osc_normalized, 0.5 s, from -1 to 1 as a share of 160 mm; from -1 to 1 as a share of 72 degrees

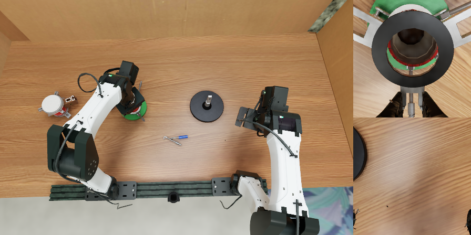R 222 -304 175, 30 -11 -95, -34 -94 0, 96. L 325 156 106, 8 -2 -100, 59 -80 6, 19. Camera 4 -19 907, 32 0 -95, -3 -100 -1

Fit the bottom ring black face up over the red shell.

[0.000, 0.000, 0.000, 0.000, 0.000, 0.000, -0.99, 0.038, 0.008, -0.083, 0.002, -0.008, 0.003, 1.00]
